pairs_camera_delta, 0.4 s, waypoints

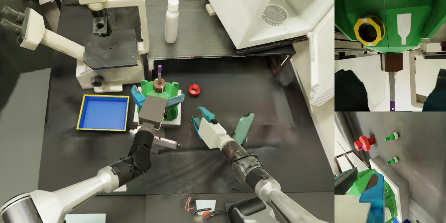R 117 14 846, -30 -44 85, -16 90 41, 26. L -29 -73 774, 17 -71 68, -98 -21 3, 48. Camera 846, 5 -45 -89

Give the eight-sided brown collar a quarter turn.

R: position x=+0 y=+0 z=+0 grip=-1 | L: position x=+3 y=-18 z=+15 rotation rx=+0.0 ry=+0.4 rz=-0.3 grip=+1
